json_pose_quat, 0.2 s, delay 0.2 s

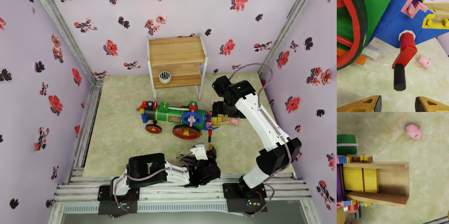R 299 -225 233, 21 -21 -95, -18 -97 17, 87. L 194 -139 97, 92 -32 -22, -17 -84 52, 31. Camera -129 44 961, 53 1 -85, -1 -100 -2
{"right": {"position": [0.299, -0.225, 0.233], "rotation": [0.098, 0.985, -0.080, 0.117], "gripper": 0.087}, "left": {"position": [0.194, -0.139, 0.097], "rotation": [0.272, 0.777, 0.090, 0.561], "gripper": 0.031}}

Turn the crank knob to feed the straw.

{"right": {"position": [0.298, -0.225, 0.233], "gripper": 0.088}, "left": {"position": [0.195, -0.140, 0.094], "rotation": [0.255, 0.777, 0.085, 0.570], "gripper": 0.030}}
